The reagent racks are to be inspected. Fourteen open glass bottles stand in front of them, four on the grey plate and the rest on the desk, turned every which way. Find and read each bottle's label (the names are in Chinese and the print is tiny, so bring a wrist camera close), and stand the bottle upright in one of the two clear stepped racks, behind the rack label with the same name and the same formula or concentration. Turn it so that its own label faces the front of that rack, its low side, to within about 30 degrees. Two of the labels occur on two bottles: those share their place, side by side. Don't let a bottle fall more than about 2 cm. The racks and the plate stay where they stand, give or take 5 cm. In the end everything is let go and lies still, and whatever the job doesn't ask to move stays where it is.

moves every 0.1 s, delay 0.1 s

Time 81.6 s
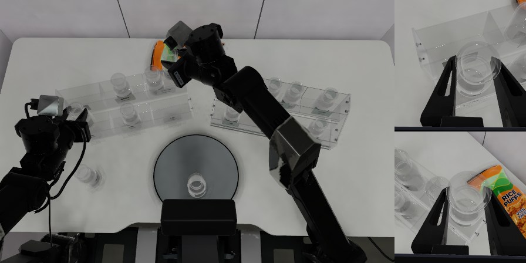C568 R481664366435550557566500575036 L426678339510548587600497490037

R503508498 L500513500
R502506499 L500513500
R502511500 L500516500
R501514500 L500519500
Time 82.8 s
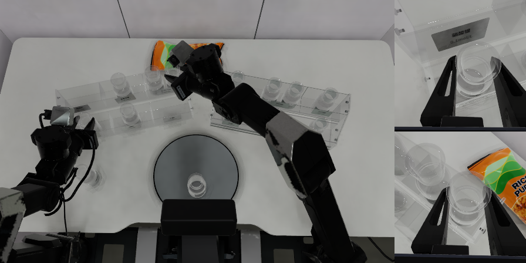C568 R481678366435550557566500575036 L426692339510549586599498490037

hold
hold
hold
hold
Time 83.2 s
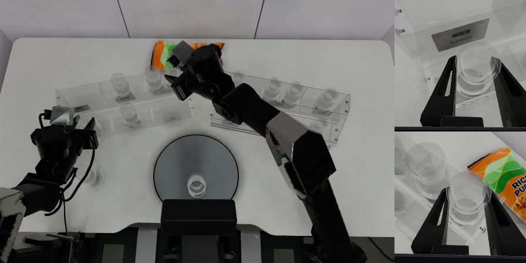C568 R481678365435550557566500575036 L426693339510549586599497490037

hold
R501499500501500500514 L500500500500500500514
R501499500501500500510 L500500500500500500509
R501499500501500500506 L500500499500500500506
R501502499 L500500498
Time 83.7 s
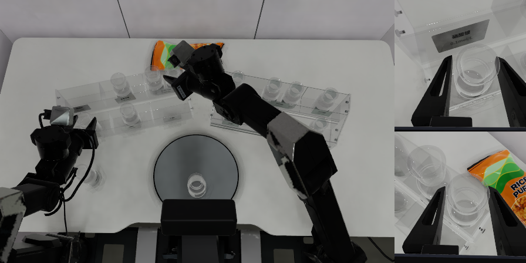C568 R481677365434549557566500575046 L426692339510549587599497490047

R504500496 L500498496
R507494494 L500496494
R518486485500499500500 L500490487
R527483477499498500500 L500485481
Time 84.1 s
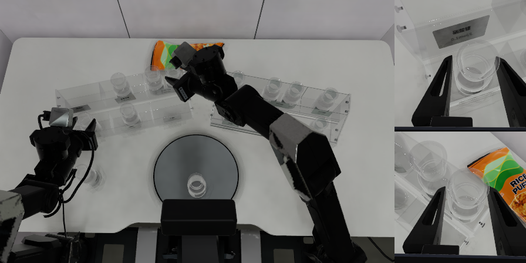C568 R484676363435550557566499576046 L426692337510551586599497490047

R524493460497495499508 L500481473499495500507
R515506446496493498508 L500480466496490500507
R507513435494490497505 L504480461494487500500
R500511429494487497500 L506481460493485500500
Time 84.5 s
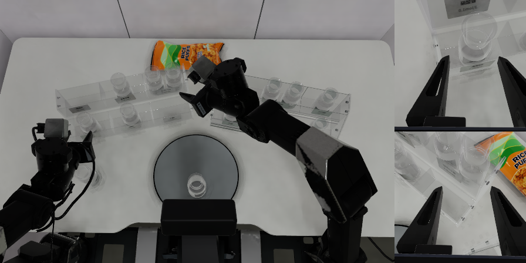C568 R493676346433555550560502580053 L424688324495558581600497508053

R499506430495487498500 L510485462492487499500
R499505430495487498500 L510489464492489499500
R500507430495487498500 L509494469493492500500
R502508430495487497500 L508497474493495501500
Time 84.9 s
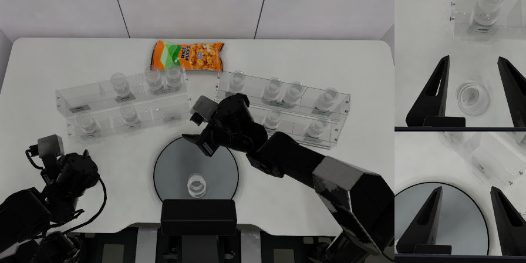C568 R494678324428559537549505587053 L425684311482566573596494529053

R503509436495489498500 L506499483495498502500
R503508444496491499500 L504499490497499502500
R503508460498494499500 L502499496
R502505473499496499500
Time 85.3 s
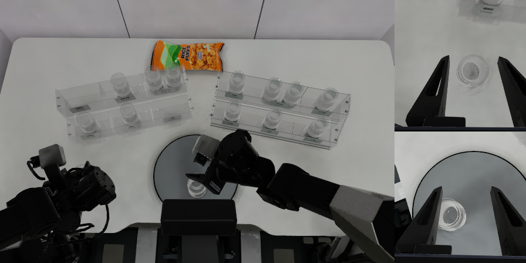C568 R495682303426563525539509592053 L427684304479570568594496534053

R500503485
R499501492
R498501495
R498501495
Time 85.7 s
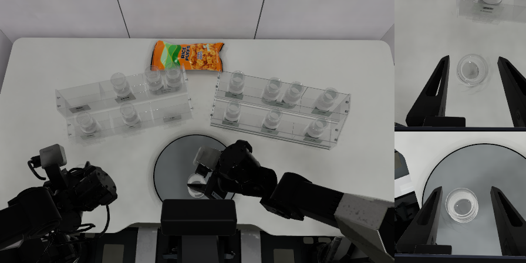C568 R496682299426563523537509592053 L427684304478570568594496534053

R498501495
R499501495
R499500497
hold
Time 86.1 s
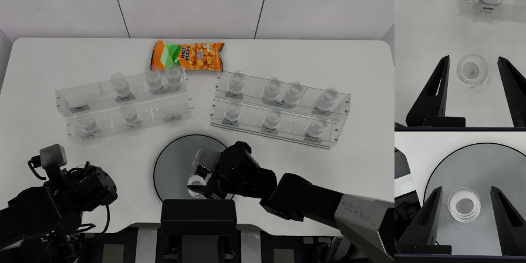C568 R496683298426564523537509593053 L427684304478570568594496534053

hold
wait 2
R501512499502500499500 L501513500500500501500
R502524497504500497500 L502525500499500501500
R502530496502499497500 L500530498498500502500
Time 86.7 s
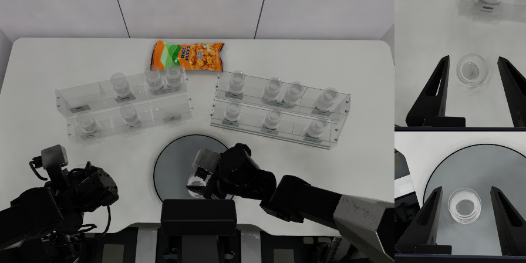C568 R496685297426563525537506593053 L428688305478570568594497534053

R501529496 L499526499
R501518498500500498467 L499516499499500501468
R501509499500500498467 L499507499499500501468
R499502500500499500480 L500502500500500500480
